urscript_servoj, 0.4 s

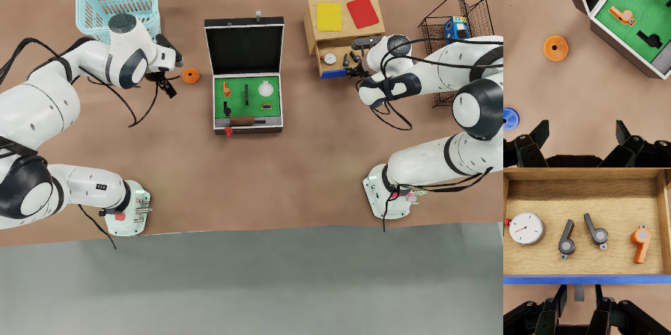R joints 5 -4 5 -161 -13 173 20, 427 -437 93, 25 1 -97, 6 -100 0, 41. L joints -12 -19 -20 -147 -8 129 27, 362 309 216, 0 0 -100, -79 -61 0, 89. Camera -156 16 1217, 20 0 -98, -6 -100 -1
servoj([0.0846, -0.0732, 0.0953, -2.8178, -0.2232, 3.0194, 0.3447]) # right
rq_move(138) # right
servoj([-0.2088, -0.3231, -0.3404, -2.5600, -0.1310, 2.2562, 0.4736]) # left
rq_move(0) # left

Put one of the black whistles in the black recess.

servoj([0.1831, -0.2342, 0.0142, -2.7480, -0.0248, 2.7628, 0.0866]) # right
rq_move(140) # right
